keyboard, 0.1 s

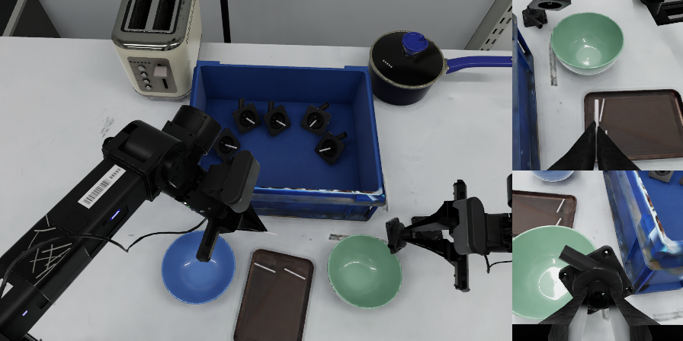R 260 656 205, -76 62 18, 18 -6 98, 17. L 1 604 200, 69 69 -23, -28 -5 -96, 2. Camera 776, 0 90 44, 100 0 0

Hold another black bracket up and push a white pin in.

R> a10 r3 s2 j2 x17 L> d1 r3 w1 x2
